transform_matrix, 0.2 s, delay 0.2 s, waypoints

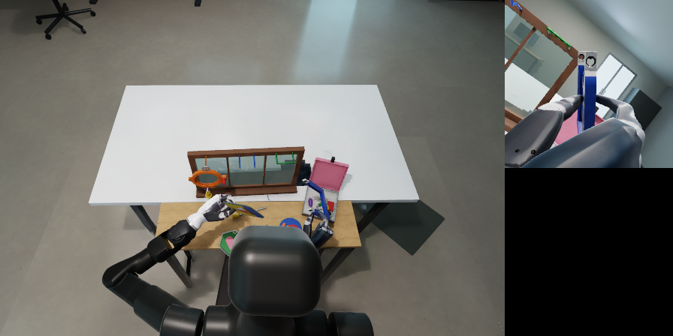R 397 -186 218, 94 10 32, -12 -79 60, 13, tips 1 94 166, 1 131 180, -12 97 120, -32 101 120, -51 103 118. L 354 99 311, -33 -90 28, 94 -29 17, 3, tips -13 116 153, -13 149 158, 5 116 106, 20 117 104, 41 119 104. Camera -81 41 1200, 56 1 -83, 3 -100 1
right matrix: -0.313 -0.119 0.942 0.397 0.608 -0.787 0.102 -0.186 0.730 0.605 0.319 0.218; gripper: 0.013; thumb: 0.001 0.094 0.166; index: 0.001 0.131 0.180; middle: -0.012 0.097 0.120; ring: -0.032 0.101 0.120; little: -0.051 0.103 0.118
left matrix: 0.075 0.943 -0.325 0.354 -0.322 -0.286 -0.903 0.099 -0.944 0.172 0.282 0.311; gripper: 0.003; thumb: -0.013 0.116 0.153; index: -0.013 0.149 0.158; middle: 0.005 0.116 0.106; ring: 0.020 0.117 0.104; little: 0.041 0.119 0.104

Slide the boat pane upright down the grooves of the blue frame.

right matrix: -0.310 -0.120 0.943 0.398 0.610 -0.786 0.101 -0.187 0.729 0.607 0.317 0.218; gripper: 0.000; thumb: 0.001 0.093 0.166; index: 0.001 0.130 0.179
left matrix: 0.201 0.897 -0.393 0.345 -0.294 -0.327 -0.898 0.085 -0.934 0.296 0.198 0.321; gripper: 0.000; thumb: -0.013 0.115 0.153
